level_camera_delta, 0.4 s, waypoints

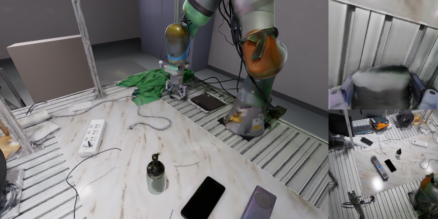R 75 574 932, 1 100 3, -79 -1 62, 80. Camera 574, 0 58 81, 100 0 0

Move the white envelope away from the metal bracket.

R501474501500500500460
